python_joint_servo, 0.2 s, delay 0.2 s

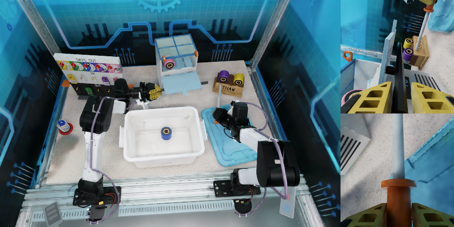R joints -2 76 27 10 -17 40, 342 -267 75, 75 27 -61, -25 -73 -63, 21. L joints -14 135 78 67 74 70, 451 23 145, 2 -100 3, -20 -4 -98, 18. Camera -183 2 945, 53 -3 -85, -5 -100 0
right.servo_j([-0.035, 1.330, 0.464, 0.171, -0.289, 0.693])
right.gripper.move(0.021)
left.servo_j([-0.252, 2.358, 1.354, 1.161, 1.298, 1.217])
left.gripper.move(0.018)

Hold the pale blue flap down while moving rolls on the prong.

right.servo_j([-0.040, 1.352, 0.467, 0.262, -0.266, 0.693])
right.gripper.move(0.000)
left.gripper.move(0.017)
